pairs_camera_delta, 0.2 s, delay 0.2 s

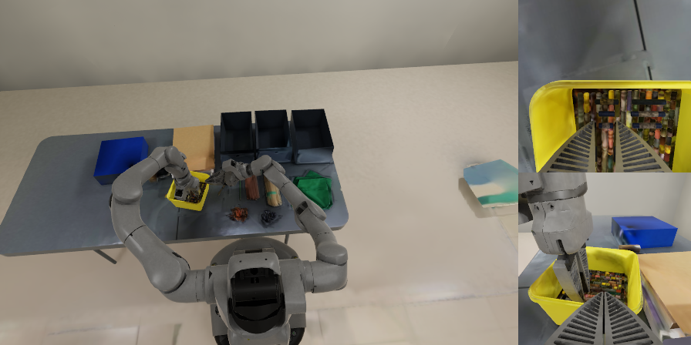R -261 46 1422, -89 24 39, 2 -83 55, 0. L -335 117 1449, 3 46 89, -98 -15 11, 24. Camera 1325, -1 -56 -83

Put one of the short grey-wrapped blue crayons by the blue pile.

L: position x=-1 y=+0 z=-1 rotation rx=-0.2 ry=-0.1 rz=+0.0 grip=-12
